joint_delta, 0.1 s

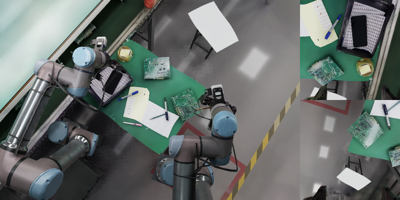R joints -72 -54 -111 -77 82 17, 379 -376 423, 49 -1 -87, 2 100 0, 88. L joints -91 -67 -111 -70 85 11, 414 151 354, 36 -9 -93, 22 98 -1, 88. Camera 65 -165 1467, 20 7 -98, 34 -94 1

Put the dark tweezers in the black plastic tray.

L351375494557518484500
